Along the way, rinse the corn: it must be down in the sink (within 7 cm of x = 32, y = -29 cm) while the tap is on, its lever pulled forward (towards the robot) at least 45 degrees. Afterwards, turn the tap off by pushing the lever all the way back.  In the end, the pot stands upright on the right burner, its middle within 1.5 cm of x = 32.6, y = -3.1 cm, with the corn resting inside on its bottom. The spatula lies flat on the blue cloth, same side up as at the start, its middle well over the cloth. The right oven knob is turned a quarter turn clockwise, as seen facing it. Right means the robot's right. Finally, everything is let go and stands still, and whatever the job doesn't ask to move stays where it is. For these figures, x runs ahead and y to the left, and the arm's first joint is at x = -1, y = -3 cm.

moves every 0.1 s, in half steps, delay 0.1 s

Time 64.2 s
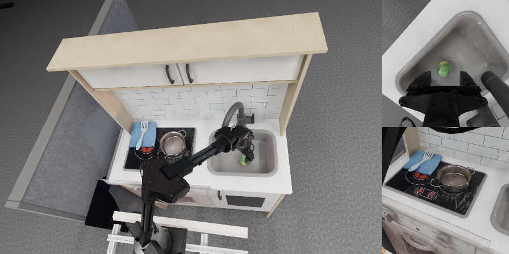C558 R509682326501600502434499575052

R516520517
R511518508
R506518503
R504516503
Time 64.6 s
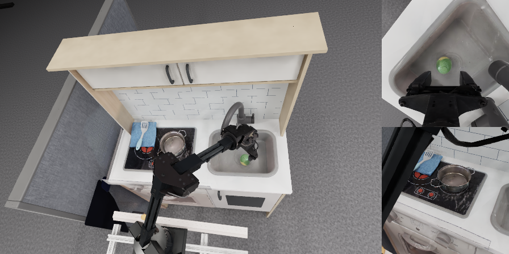C558 R511687328500600501436499577052

R504514503
R506512503
R507512505
R505512505
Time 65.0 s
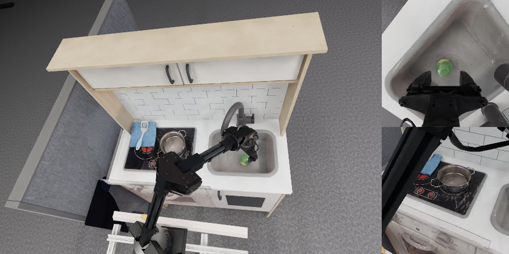C558 R511690328499600500436499577052

R504508503
R504502503
R504498503
R504498503
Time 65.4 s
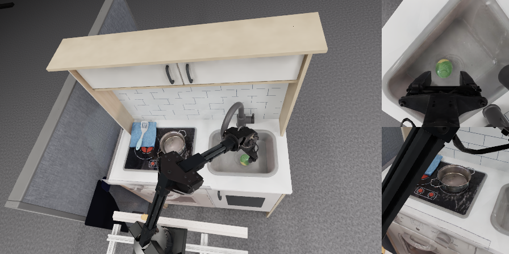C558 R512692329499600500436499577052

R504498503
R504498503
hold
hold
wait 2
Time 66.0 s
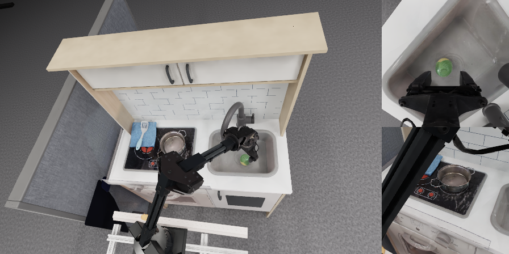C558 R512692329499600500436499577052

R500516500
R498532498
R497538495
R497530495
R497526495
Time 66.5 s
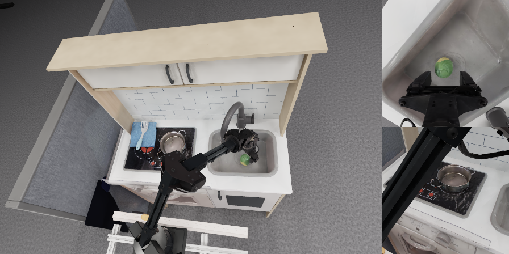C558 R513696330501600502437499577052

R497518495
R497516495
R497514495
R495518493
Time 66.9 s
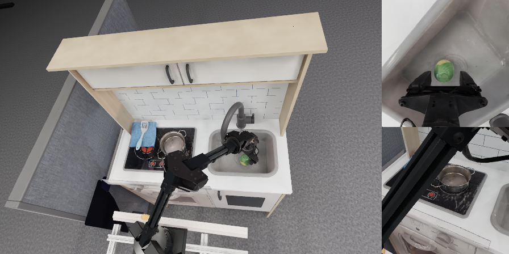C558 R513699329501600502437499577052

R495518493
R495518493
R497512495
R497506495
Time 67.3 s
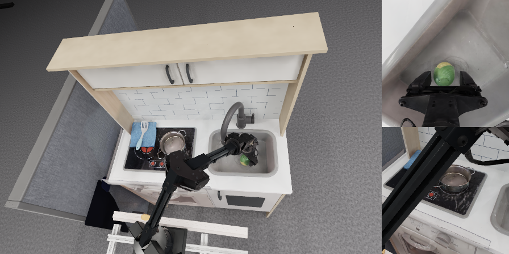C558 R513702329501600502437499577052

R497504495
R498502498
R498502498
R497502495
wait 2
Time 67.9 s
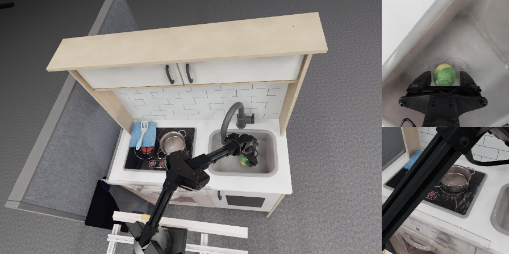C558 R512703329500600501437499577052

hold
hold
R500498500500502500494
R502498500502502500494
R500500500500500500488
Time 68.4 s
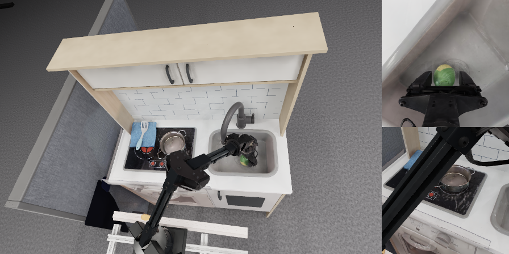C558 R512703329500600501437499577048

R502500500500500500488
R500500500500502500488
R500500500500502500488
R500500500500500500488
